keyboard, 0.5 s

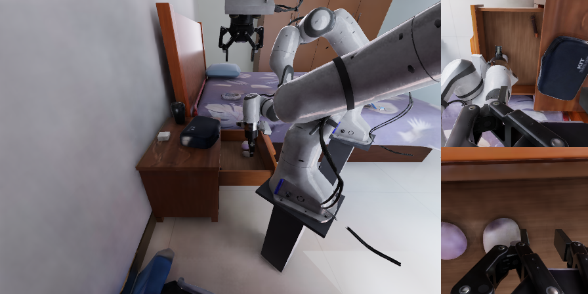R 186 597 833, 10 99 -4, -5 -3 -100, 40. L 70 83 695, 0 99 17, -100 0 1, 89. Camera 484, 0 55 83, 100 0 0

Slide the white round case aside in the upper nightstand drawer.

R> a5 f46 w20 i1 e3
